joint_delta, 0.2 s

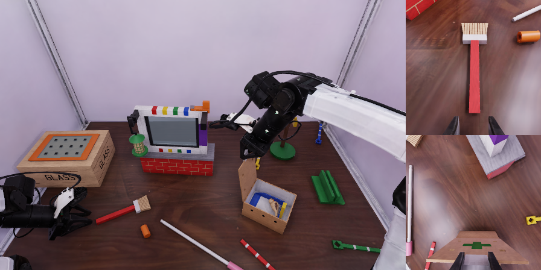R joints 38 103 101 -67 -9 -21, 311 -126 211, 20 35 -92, 87 -50 0, 24. L joints 20 75 23 -30 50 79, 208 338 42, 35 -69 -63, -89 -45 0, 30. Camera -158 -20 663, 77 2 -64, 2 -100 -1

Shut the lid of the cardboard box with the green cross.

R499498495508499499499
